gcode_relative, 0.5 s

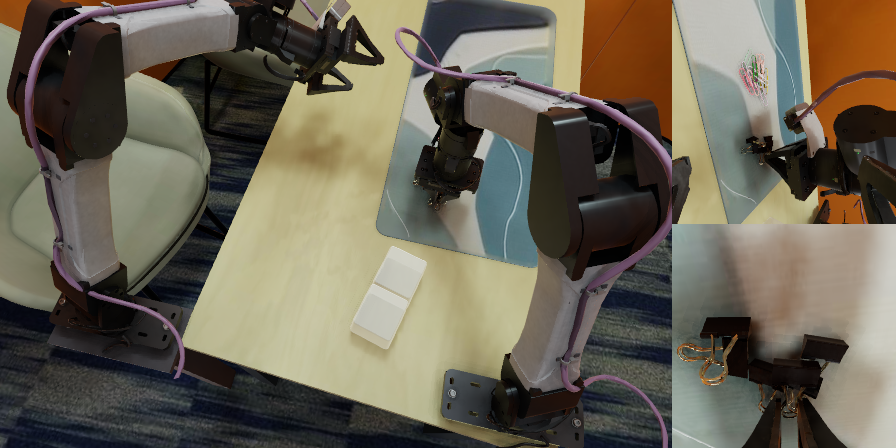R 330 -165 28, -6 -3 -100, -12 -99 4, 8. L 446 12 175, 18 -85 -49, -13 -52 85, 90. Camera -89 -66 707, 43 9 -90, 22 -98 0

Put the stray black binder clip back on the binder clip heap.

T1 G91 G1 X0.5 Y0.2 Z-5.3 A0.1 B-0.1 C0.1 S3.9
T2 G91 G1 X0.0 Y0.0 Z0.0 A0.0 B0.0 C0.0 S89.6
